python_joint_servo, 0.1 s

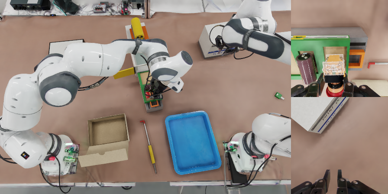R joints -32 -13 46 -134 10 125 47, 468 -392 254, 0 0 -100, -61 -79 0, 15. L joints -40 44 -34 -82 26 94 -1, 281 -6 131, -9 40 -91, -98 -22 0, 34. Camera -86 18 1053, 35 1 -94, -1 -100 -1
right.servo_j([-0.561, -0.225, 0.806, -2.332, 0.183, 2.185, 0.819])
right.gripper.move(0.015)
left.servo_j([-0.699, 0.776, -0.600, -1.422, 0.461, 1.639, -0.015])
left.gripper.move(0.034)

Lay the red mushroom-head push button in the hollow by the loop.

left.servo_j([-0.700, 0.790, -0.596, -1.425, 0.465, 1.653, -0.017])
left.gripper.move(0.000)
